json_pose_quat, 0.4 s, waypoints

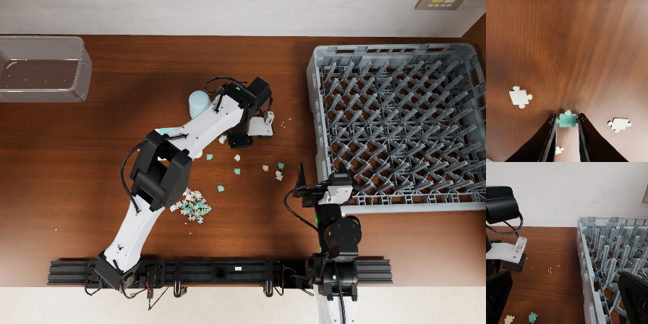R 246 -240 176, 99 5 -9, 5 -100 -2, 94. L 377 -40 18, 0 2 -100, -98 -19 -1, 20. Camera 32 -45 885, 30 -1 -95, 0 -100 1
{"right": {"position": [0.246, -0.240, 0.176], "rotation": [0.022, -0.738, -0.012, -0.674], "gripper": 0.094}, "left": {"position": [0.377, -0.040, 0.018], "rotation": [0.007, -0.770, 0.638, 0.005], "gripper": 0.020}}

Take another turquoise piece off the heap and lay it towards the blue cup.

{"left": {"position": [0.377, -0.040, 0.016], "rotation": [0.007, -0.770, 0.639, 0.005], "gripper": 0.019}}
